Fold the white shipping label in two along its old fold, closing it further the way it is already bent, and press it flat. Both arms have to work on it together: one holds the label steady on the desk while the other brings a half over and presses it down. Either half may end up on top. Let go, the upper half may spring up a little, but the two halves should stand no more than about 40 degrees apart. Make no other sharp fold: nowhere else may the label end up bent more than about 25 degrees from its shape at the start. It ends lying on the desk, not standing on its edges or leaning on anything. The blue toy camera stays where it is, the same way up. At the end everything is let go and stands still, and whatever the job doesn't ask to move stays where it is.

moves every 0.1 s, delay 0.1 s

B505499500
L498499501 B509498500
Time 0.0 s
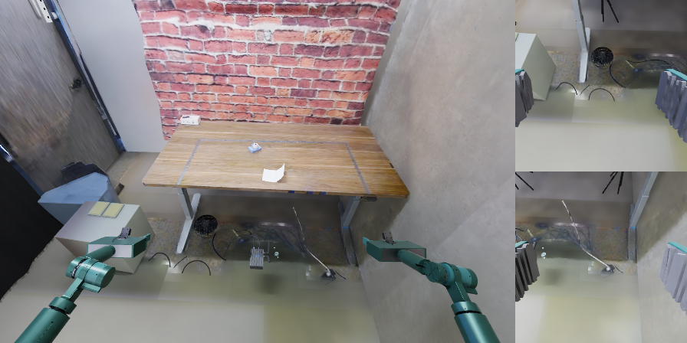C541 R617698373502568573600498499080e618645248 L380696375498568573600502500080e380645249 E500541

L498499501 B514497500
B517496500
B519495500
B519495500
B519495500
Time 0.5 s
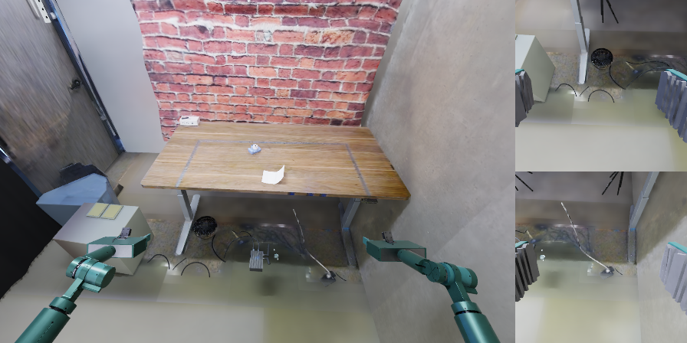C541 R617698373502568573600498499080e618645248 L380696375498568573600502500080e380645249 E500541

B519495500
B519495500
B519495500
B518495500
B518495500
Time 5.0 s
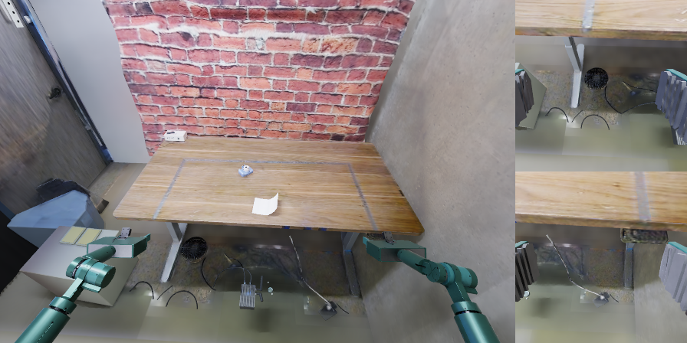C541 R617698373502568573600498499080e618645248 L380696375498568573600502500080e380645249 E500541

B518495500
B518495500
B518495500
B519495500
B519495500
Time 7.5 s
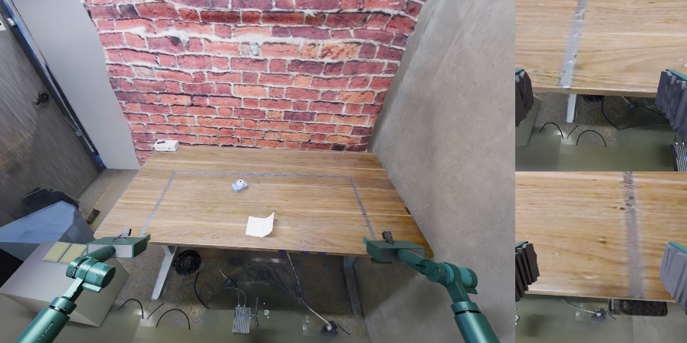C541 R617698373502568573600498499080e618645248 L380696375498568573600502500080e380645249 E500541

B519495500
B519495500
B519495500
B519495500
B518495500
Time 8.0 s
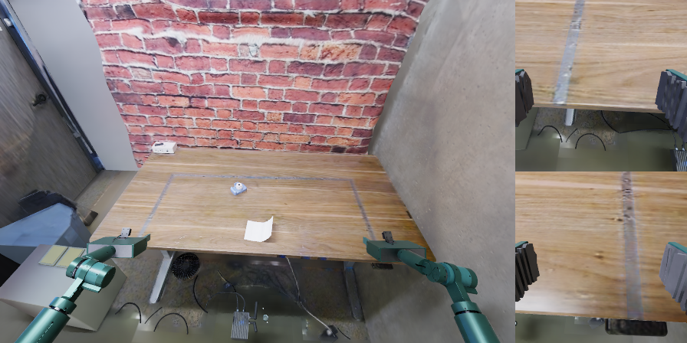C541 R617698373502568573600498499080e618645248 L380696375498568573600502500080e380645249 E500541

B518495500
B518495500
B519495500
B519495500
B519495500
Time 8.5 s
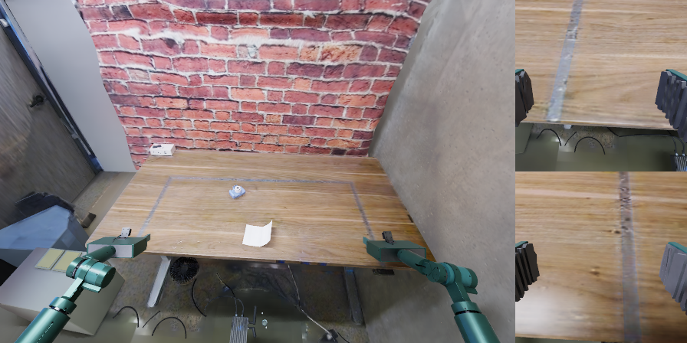C541 R617698373502568573600498499080e618645248 L380696375498568573600502500080e380645249 E500541

B519495500
B519495500
B519495500
B519495500
B514496500
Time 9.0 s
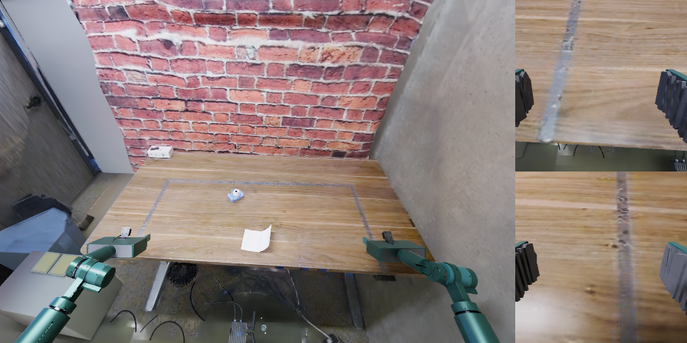C541 R617698373502568573600498499080e618645247 L380696375498568573600502500080e380645248 E500541

B509497500
hold
hold
hold
hold
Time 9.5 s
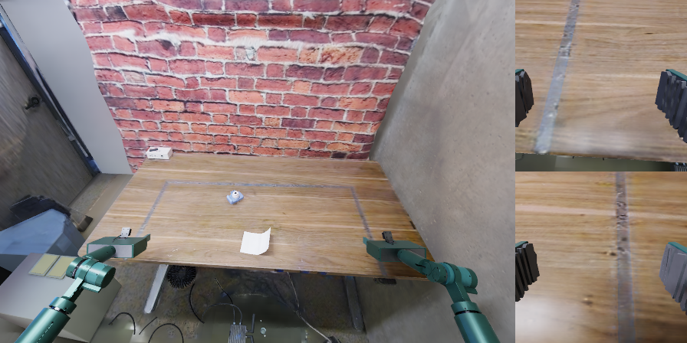C541 R617698373502568573600498499080e618645248 L380696375498568573600502500080e380645249 E500541

R490497500500497500460 L512499501500503500460
R480494501500495500460 L522497502500506500460
R466490501500491500460 L536495503500510500460
R456486501500488500460 L547494503499513500460
R453485501499487500460 L550493504499514500460
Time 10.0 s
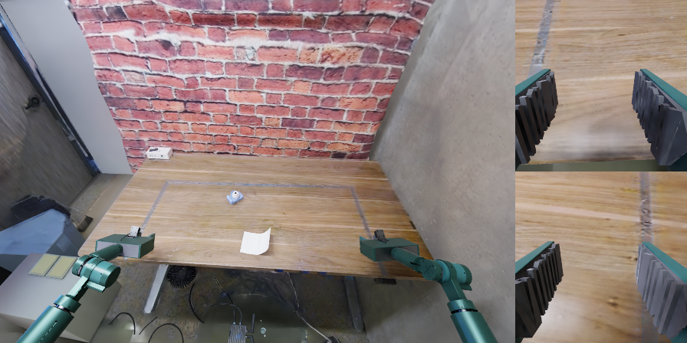C541 R603694374492569572599498512036e618645250 L395694376509569572599502486037e380644252 E500541

R454485502499487500463 L551492504499515500463
R453485501499488500475 L551492504499514500475
R453485501500488500486 L551493504500514500486
R453485502500487500500 L551493504500514500500
R453485501500487500500 L550493504499514499500
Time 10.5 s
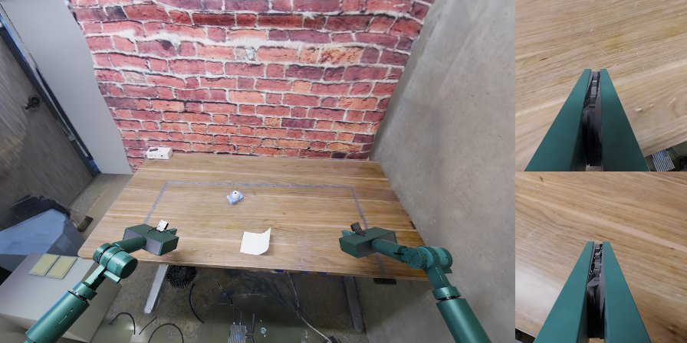C541 R580687374477570568594498533000e616645256 L420690378526569567593502462000e381643259 E500541

R453485501500488501500 L550492504499514499500
R453485502499488501500 L550492504500514500500
R453484502499487500500 L550492504500514500500
R454484502500487500500 L550492504499514500500
R454484502500488500500 L550492504500514500500
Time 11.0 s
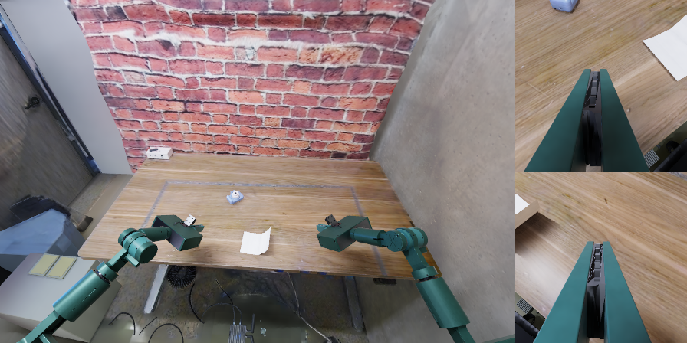C541 R552678375460570559582499557000e611642269 L450686379545570556577501437000e387640274 E500541

R453484502500488500500 L551491504500514500500
R453484501500487500500 L551492504499514500500
R453485501500487500500 L551491505499514499500
R458486502500489500500 L546491504500512499500
R463487501499491501500 L540492504500511500500
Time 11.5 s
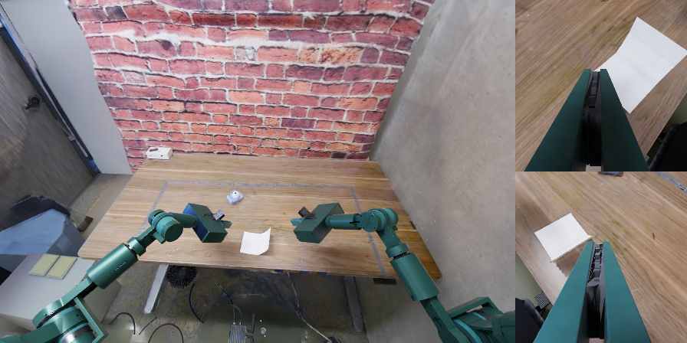C541 R528670375448571548567499574000e603638281 L476682381557571542559500419000e396634289 E500541

R473490501499493501500 L529495503500508500500
R481493501500495500500 L520496502500505499500
R491497500 L510498500
R498499500 L503499500
hold
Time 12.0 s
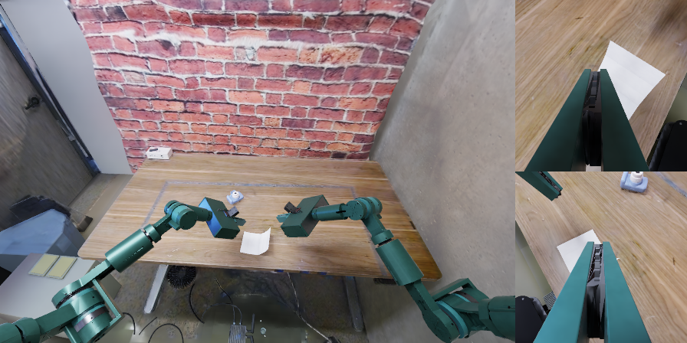C541 R519667376444570543561500579000e598636287 L486681382561571536551500414000e402630295 E500541

hold
R500507500e500507500 L500507500e500506501
R500514500e500514500 L500514500e500513501
R500518500e500518500 L500518500e501517501
R500517500e500518500 L500518500e501517501
R500517500e500518501 L500518500e501517501
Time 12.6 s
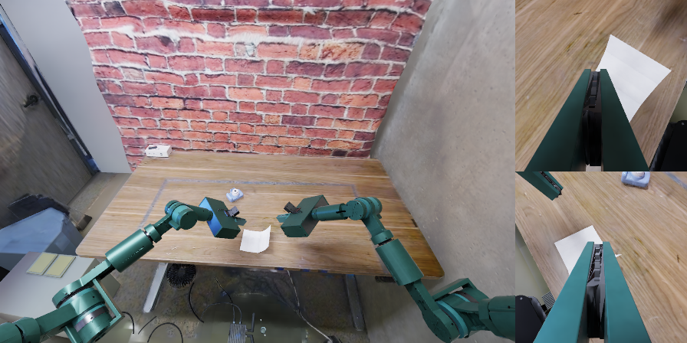C541 R519667376444570543561500579000e598635287 L486681382561570536551500414000e402630295 E500541

R500518500e500518500 L499517500e501517501
R500518500e500518500 L500518500e501517501
R500517500e500518501 L500518500e501517501
R500517500e500518501 L500517500e501518501
R500517500e500518500 L500518500e500517501
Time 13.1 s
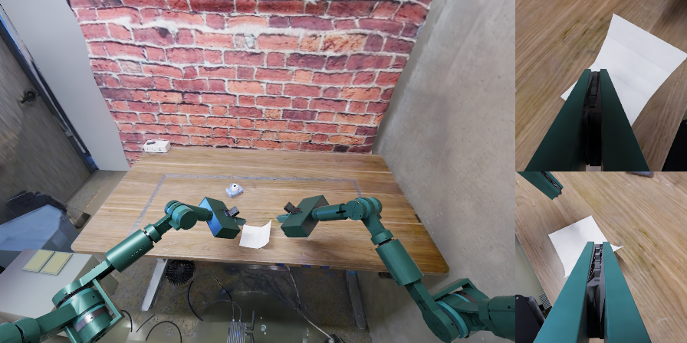C541 R519667376444571543561500579000e598635287 L486681382561570536551500414000e402630295 E500541

R500518500e500518500 L500518500e500517501
R500518500e500518500 L500517500e501517501
R500518500e500518500 L500518500e501517501
R500517500e500518500 L500518500e501517501
R500517500e500518500 L500518500e501517501
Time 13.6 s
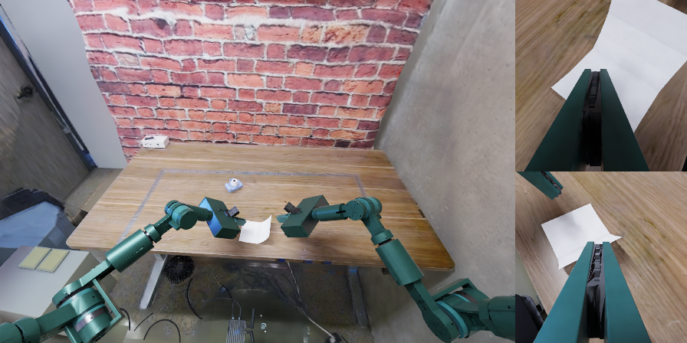C541 R519667376444571543561500579000e598634287 L486681382561570536551500414000e402629295 E500541

R500511500e500512500 L500512500e501511501
R500506500e500506500 L500505500e501505501
R500503500e500504501 L500503500e500503501
R500502500e500504501 L500503500e500504501
R500502500e500505501 L500502500e500505501
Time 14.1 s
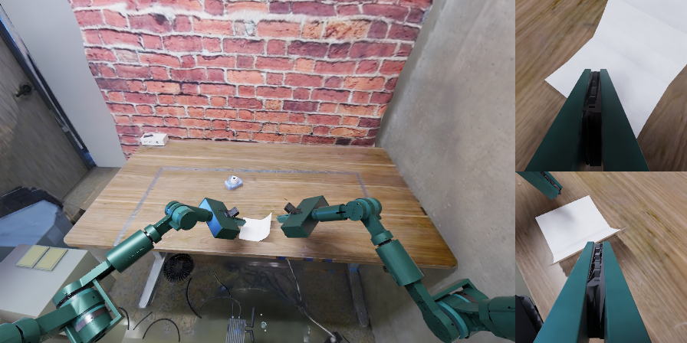C541 R519668376444571543561500579000e598636287 L486682382561570536551500414000e402630295 E500541

R500503500e500506502 L500503500e500506502
R500504500e500505501 L500504500e500504501
R500502500e500504501 L500502500e501503501
R500502500e500504501 L500503500e501504501
R500503500e500505501 L500503500e500505501
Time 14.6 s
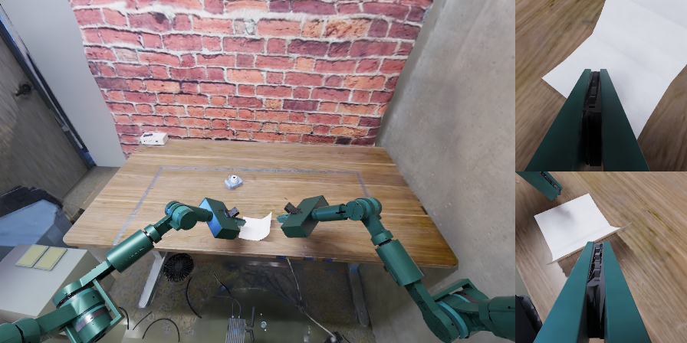C541 R519668376444570543561500579000e598636287 L486682382561570536551500414000e402630295 E500541

R500503500e500506501 L500503500e500506502
R499503500e500505501 L500503500e500504501
R499502500e500504501 L500502500e500503501
R500502500e500504501 L500503500e500504501
R500503500e500505501 L500503500e500505501
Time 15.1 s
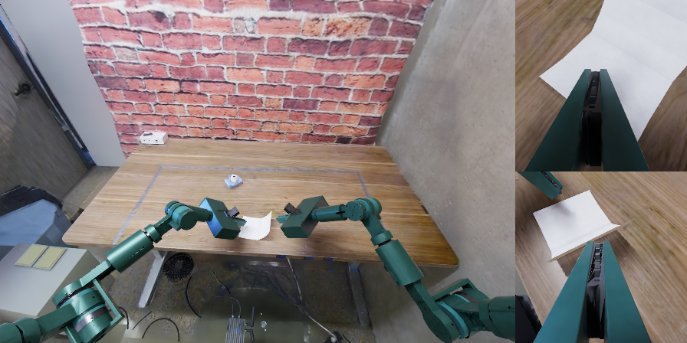C541 R519668375444571543561500579000e598635287 L486682382561570536551500414000e402630295 E500541

R500503500e500506501 L500503500e500506501
R500503500e500505500 L500504500e501504501
R500502500e500504500 L500503500e500503501
R500503500e500505500 L500503500e500504501
R500502501e500505501 L500502500e500505501
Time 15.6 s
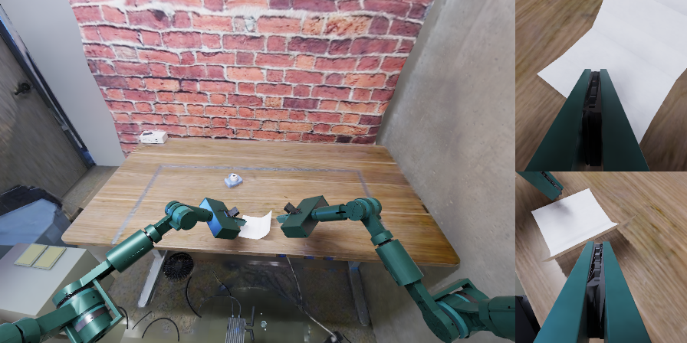C541 R519668375444571543561500579000e598635287 L486682382561570536551500414000e402630295 E500541

Re500503501 L500502500e501503501
Re500501500 Le501501501
Re500501500 Le500501501
Re500501500 Le500501501
Re500501500 Le501501501
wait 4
R500501500 L500502501
R500502500 L500503502
L500503502
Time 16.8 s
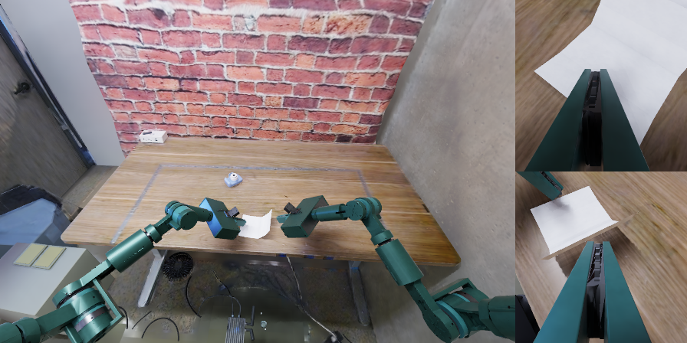C541 R519668376444571543561500579000e598635287 L486682382561571536551500414000e402630295 E500541

R500501501500499500500 L500503501499500501500
R500502501 L500503502
L500502502
L500503501
R500501500 L500504500
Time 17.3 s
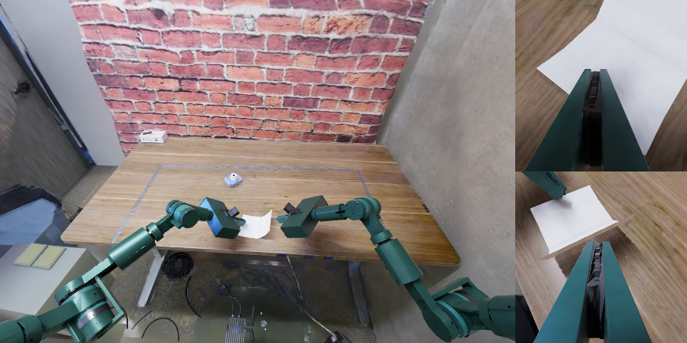C541 R519668376443571543560500580000e598635287 L486683383560571536551500414000e403629296 E500541

R500502500 L500504500
L500504500
R500502501 L500504500
R500502501 L500504500
L500503500
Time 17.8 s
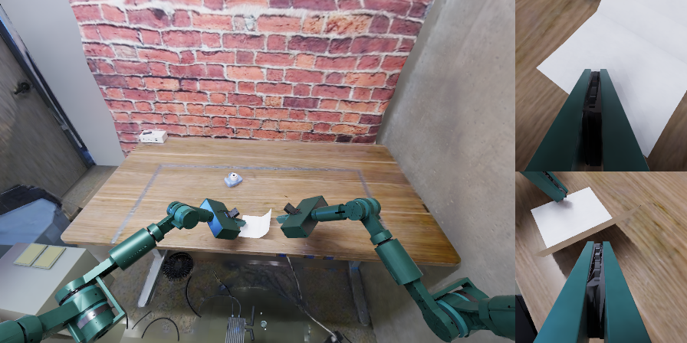C541 R519669376443571543560500580000e598635287 L486685383561571536551500414000e403629296 E500541

L501503500
R500500500 L500500500
L500500500
hold
hold
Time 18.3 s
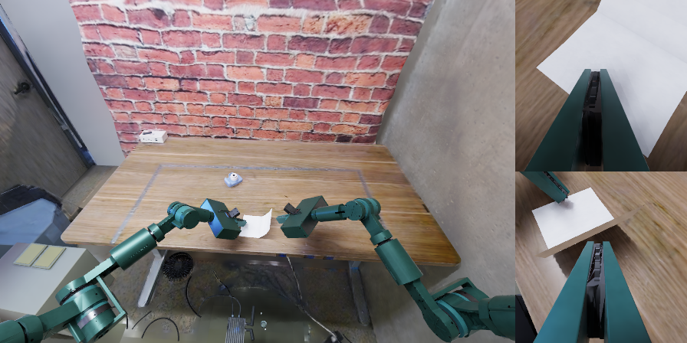C541 R519669376443571543560500580000e598635287 L486685383561571536551500414000e404629296 E500541

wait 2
R500508500
R500516500 L500502500
R496521500
R491524501
R483517502
R477509503
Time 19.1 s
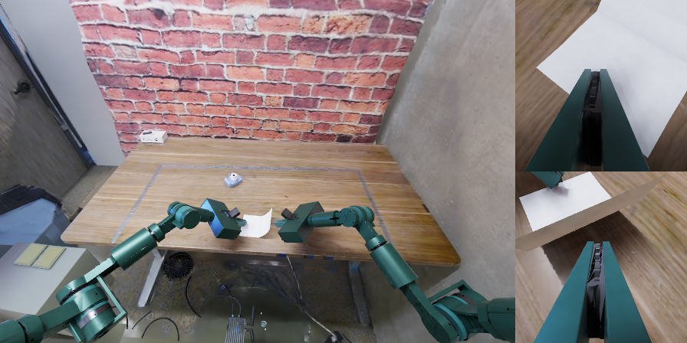C541 R515679377444571542560500580000e595635287 L486685384561570536551500414000e404629296 E500541

R474503503
R473499503
R474499503
R475499504
R478502503
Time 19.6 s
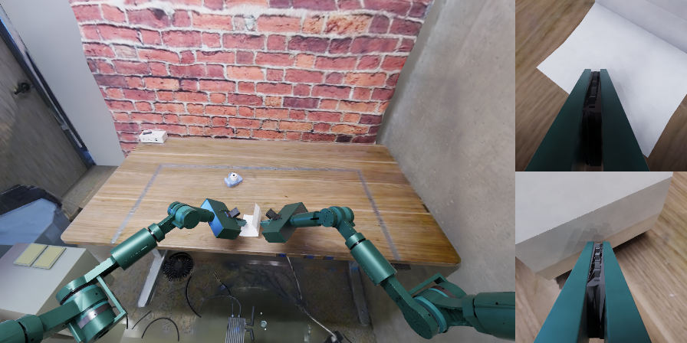C541 R501679379444571543560500580000e585632289 L486685384561570536551500414000e404629296 E500541

R481504502
R488507500
R493508499
R498508500
R499506500
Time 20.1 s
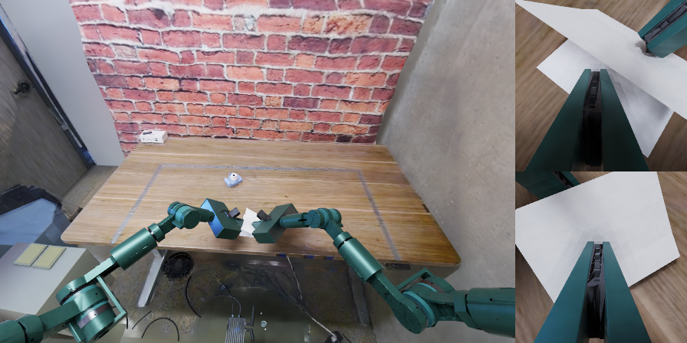C541 R496683379444571543560500580000e580630290 L486685384561570536551500414000e403629296 E500541

R500506500 L496496497
R500506500 L491491494
R500504500 L485485491
R500503500e505500504 L482480489
R500502500e505500504 L489482494
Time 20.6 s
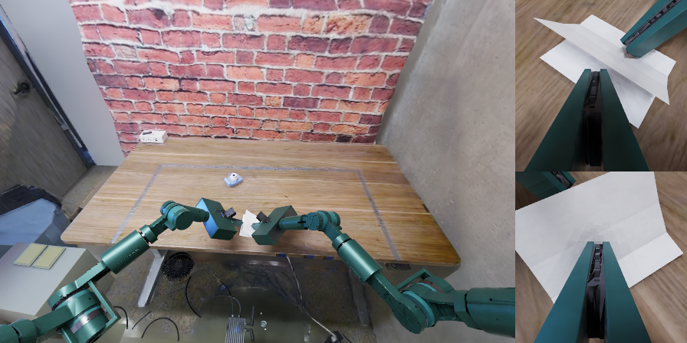C541 R495684379443570543560500580000e580629290 L482680380561571535551500414000e400631294 E500541

L499484500
R502491501 L505490500
R503481503 L509493499
R503486512 L509498499
R503494521 L507501500
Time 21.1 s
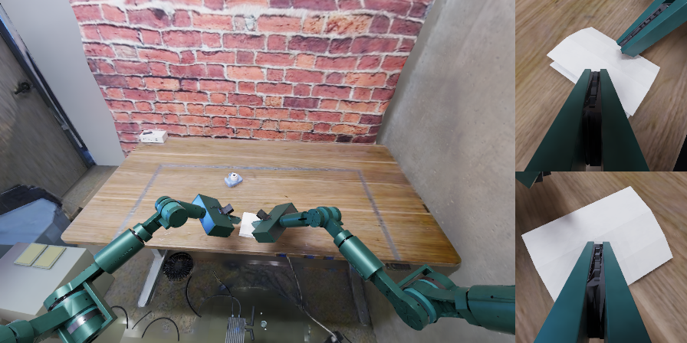C541 R496681380443571542560500580000e581629292 L482675379561571535551499414000e398631294 E500541

R501507516 L507511504
R499518508 L507520507
R500515502 L506521508
R500506501 L506520508
R500503500 L504514505
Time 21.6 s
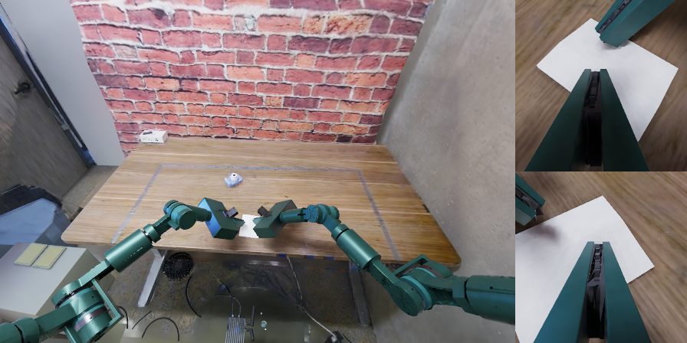C541 R496685386443570543560500580000e580625296 L485684382560571536551500414000e402630295 E500541

R500502500 L503507503
L501502502
hold
hold
hold
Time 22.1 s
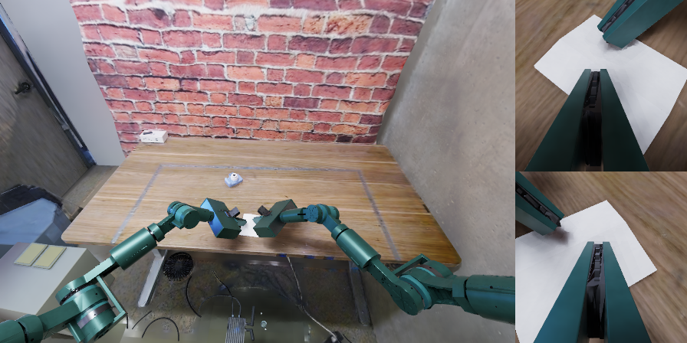C541 R497685387443570543560499580000e580625296 L486685384561571536551500414000e404629296 E500541

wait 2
R501492499500500500540 L500493499500500500540
R501482499500500500540 L499486499500500500540
R506472494500500500540 L496476498500500500540
R510463490500500500540 L494468497500500500540
R516467484501500499540 L490468494501500500540
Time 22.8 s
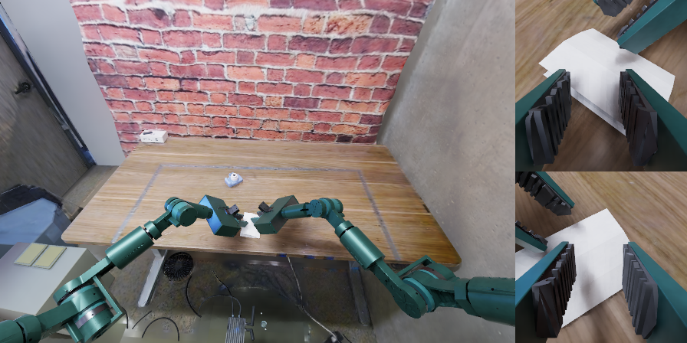C541 R498673383443571542560501580041e583628294 L485675382561571535551499414041e401629296 E500541

R520470480501500500538 L485469492501500500538
R523475476500500500527 L481473489500500500527
R526479474500500500515 L479475487500500500516
R524485476 L478482487
R522490478 L479487488
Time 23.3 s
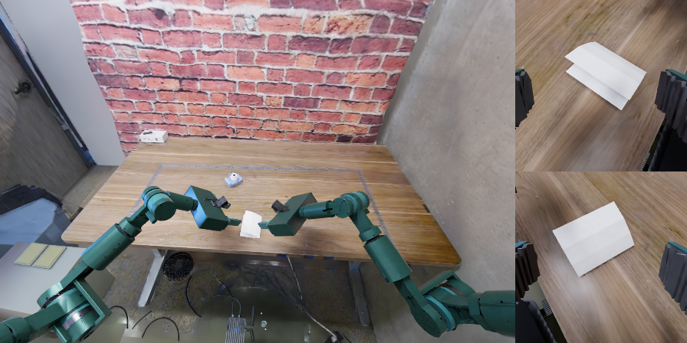C541 R510660371443570543560500580079e593634288 L475661376561571536551500414079e393631294 E500541

R516493483 L484492490
R512496488 L489495493
R506498494 L494498497
hold
hold
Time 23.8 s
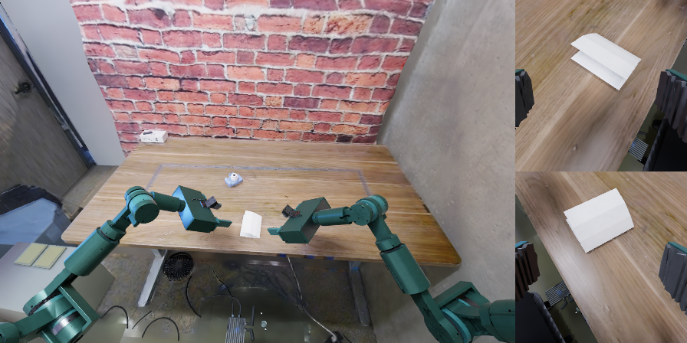C541 R516658365443571543560500580079e598636285 L470659373561571536551500414079e388632292 E500541

hold
hold
hold
hold
hold
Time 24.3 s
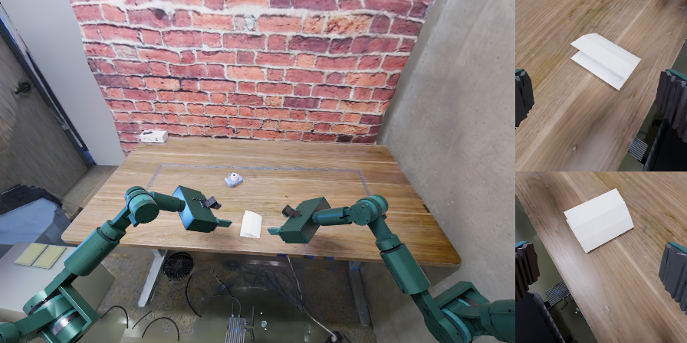C541 R516658365443571543560500580079e598636285 L470659373561571536551500414079e388632292 E500541

hold
hold
hold
hold
hold
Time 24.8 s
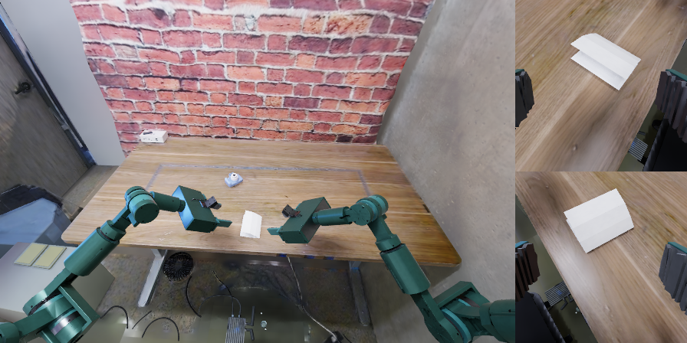C541 R516658365443571543560500580079e598636285 L470659373561571536551500414079e388632292 E500541

hold
hold
hold
hold
hold
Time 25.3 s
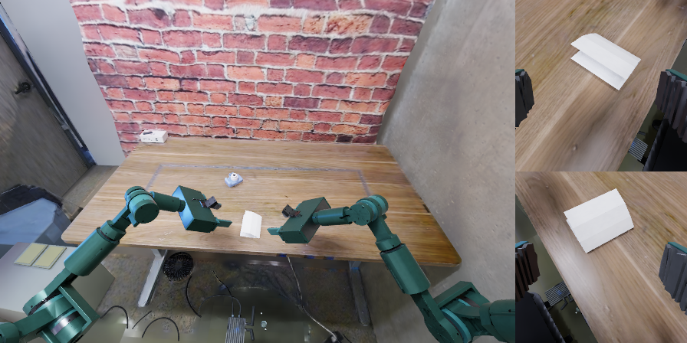C541 R516658365443571543560500580079e598636285 L470659373561571536551500414079e388632292 E500541

done
